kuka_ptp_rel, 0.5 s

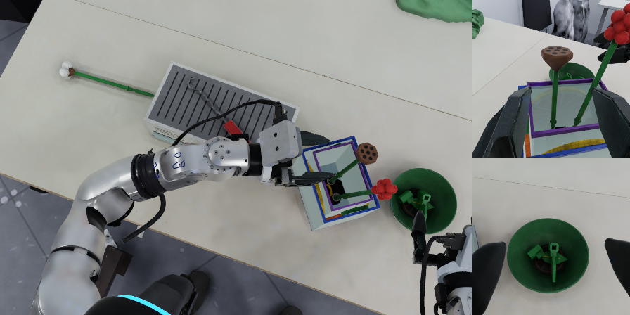R joints -45 -93 59 7 92 -4 17, 362 -287 127, 86 28 -43, 31 -95 0, 81. L joints -63 35 -40 0 -58 30 -7, 353 -73 176, 49 -85 -18, -86 -51 7, 49. Camera 135 -28 827, 24 11 -96, 44 -90 0

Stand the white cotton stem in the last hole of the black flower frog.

R: PTP_REL {A1 0.06, A2 -0.01, A3 -0.08, A4 -0.32, A5 0.09, A6 -0.02, A7 -0.17}
R: GRIP(81.8)
L: PTP_REL {A1 4.24, A2 1.60, A3 1.91, A4 -7.50, A5 -1.20, A6 1.95, A7 11.74}
L: GRIP(17.6)
